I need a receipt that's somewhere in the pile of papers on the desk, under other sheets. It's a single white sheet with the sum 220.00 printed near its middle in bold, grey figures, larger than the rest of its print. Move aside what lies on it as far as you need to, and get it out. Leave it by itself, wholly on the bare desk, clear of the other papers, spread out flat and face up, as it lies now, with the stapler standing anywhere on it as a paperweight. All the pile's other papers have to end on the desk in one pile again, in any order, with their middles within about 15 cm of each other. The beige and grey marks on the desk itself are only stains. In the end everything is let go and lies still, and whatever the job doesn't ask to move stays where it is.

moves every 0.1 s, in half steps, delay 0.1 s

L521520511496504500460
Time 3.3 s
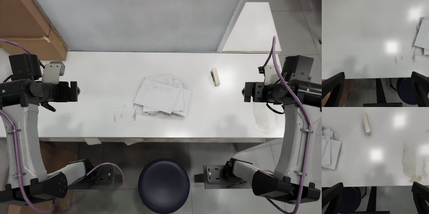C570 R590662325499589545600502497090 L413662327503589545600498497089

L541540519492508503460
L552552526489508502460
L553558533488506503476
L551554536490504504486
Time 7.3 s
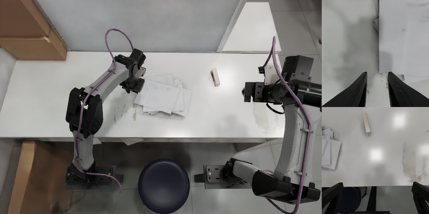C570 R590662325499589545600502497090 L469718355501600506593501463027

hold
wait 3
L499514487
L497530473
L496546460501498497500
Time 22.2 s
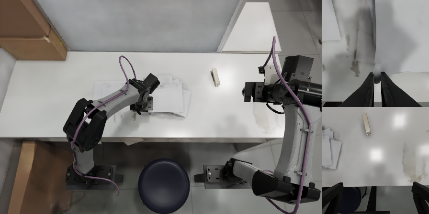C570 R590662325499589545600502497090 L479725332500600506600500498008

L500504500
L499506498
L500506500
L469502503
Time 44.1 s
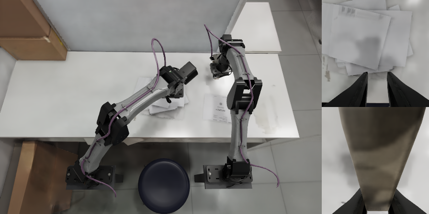C570 R578730380500600498599501516023 L511702344499596529600502498025

R499494506
R500494504
R499496503
hold
hold
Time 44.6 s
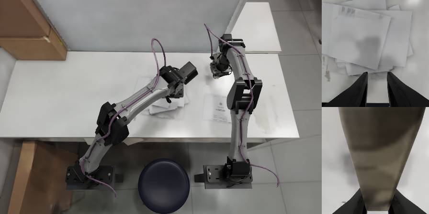C570 R578730380499600499599501516023 L511702344499596529600502498025

R505498471
R511496441
R509492435
R511478450512498500490
R517478459519498500490
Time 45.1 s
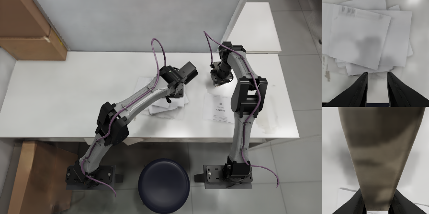C570 R578731368499600492599502516023 L511702344499596529600502498025

R516488454513498499490
R518492449512500500490
R516494447512498500490
R515496448509498499490
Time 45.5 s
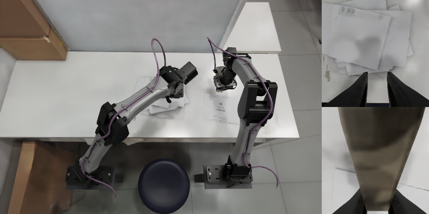C570 R580729358499600495599502516023 L511702344499596529600502498025

R516494443509498499490
R515496441509498499490
R515500441507498500490
R515512441507498500490
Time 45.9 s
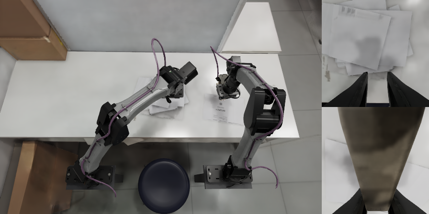C570 R582728346499600495599502516023 L511702344499596529600502498025

R515524441509498499490
R513528445506498499490
R508526471506498499490
R504522500509498499490
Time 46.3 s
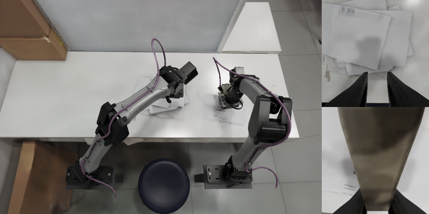C570 R584731335499600495599502516023 L511702344499596529600502498025

R505522508509498499490
R504524502
R503520498
R501518494
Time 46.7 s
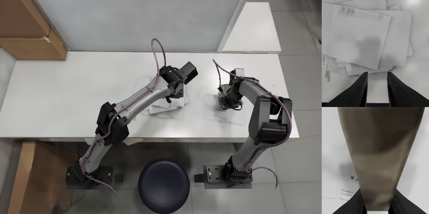C570 R584733336499600499599501517023 L511702344499596529600502498025

R502516492
R503516489
R503516489
R503516489
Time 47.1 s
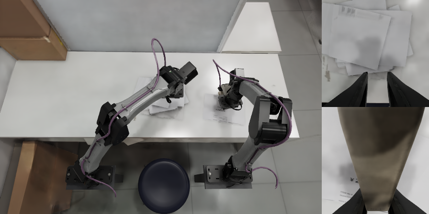C570 R584733337499600500599501517023 L511702344499596529600502498025

R502512492497500499528
R501508494500500500528
R501464497504500500519
R495424496509500504500
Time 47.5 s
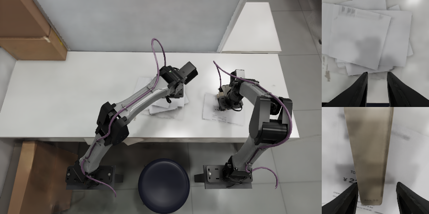C570 R585734336500600500599500516049 L511702344499596529600502498025

R494384490514500503500
R491360486517500504500
R486360471517500504500
R480370453512500504500
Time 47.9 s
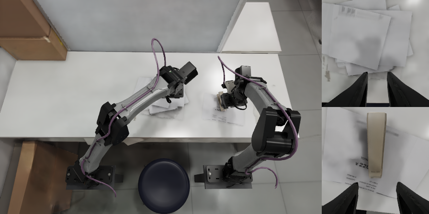C570 R584719336498600509599500517049 L511702344499596529600502498025

R483416454
R490454469
R495484484
R496490493
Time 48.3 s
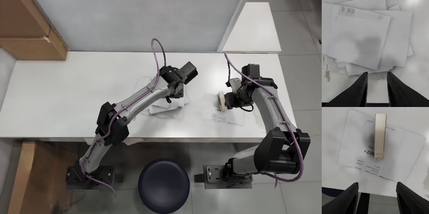C570 R583706331497599514599501517049 L511702344499596529600502498025

R497490499
R498490501
R499492503
R498494501
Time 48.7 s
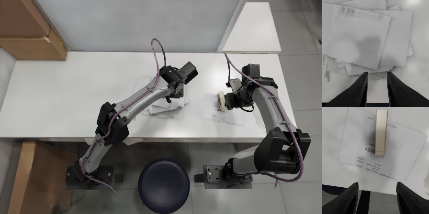C570 R583706330497599512599501517049 L511702344499596529600502498025

hold
hold
hold
hold
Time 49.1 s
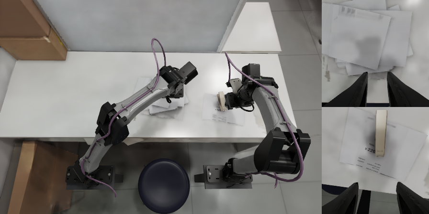C570 R583705330497599512599501516049 L511702344499596529600502498025

hold
hold
hold
hold
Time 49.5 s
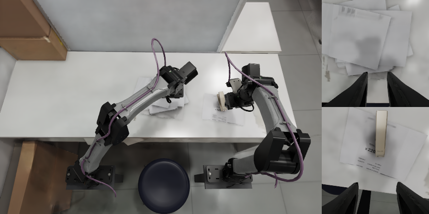C570 R583705330497599512599501516049 L511702344499596529600502498025

hold
hold
hold
hold
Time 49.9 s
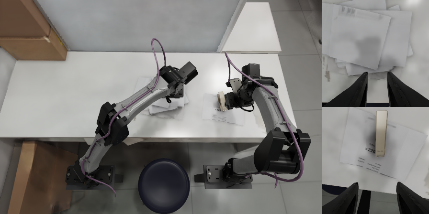C570 R583705330497599512599501516049 L511702344499596529600502498025

hold
hold
hold
hold
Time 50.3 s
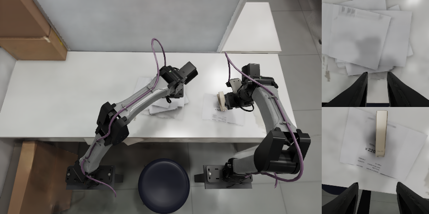C570 R583705330497599512599501516049 L511702344499596529600502498025

done
